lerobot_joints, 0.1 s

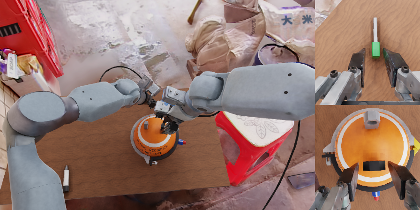R joints 76 71 -119 110 107 -23 -20, 424 -15 650, 10 35 -93, 96 -27 0, 43. L joints 147 72 -76 -69 -105 23 7, 636 -2 469, 31 -39 -87, -77 -63 0, 24. Camera 103 31 1381, 50 -4 -87, -8 -100 0
{"right_j1.pos": 76.5, "right_j2.pos": 71.0, "right_j3.pos": -118.6, "right_j4.pos": 110.4, "right_j5.pos": 107.3, "right_j6.pos": -22.7, "right_j7.pos": -20.0, "right_grip.pos": 42, "left_j1.pos": 147.5, "left_j2.pos": 72.3, "left_j3.pos": -76.0, "left_j4.pos": -68.8, "left_j5.pos": -104.9, "left_j6.pos": 22.7, "left_j7.pos": 7.3, "left_grip.pos": 24}

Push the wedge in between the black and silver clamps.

{"right_j1.pos": 76.6, "right_j2.pos": 71.0, "right_j3.pos": -118.7, "right_j4.pos": 110.5, "right_j5.pos": 107.5, "right_j6.pos": -22.7, "right_j7.pos": -19.9, "right_grip.pos": 38, "left_j1.pos": 148.3, "left_j2.pos": 73.0, "left_j3.pos": -76.0, "left_j4.pos": -67.7, "left_j5.pos": -104.8, "left_j6.pos": 22.5, "left_j7.pos": 7.6, "left_grip.pos": 23}
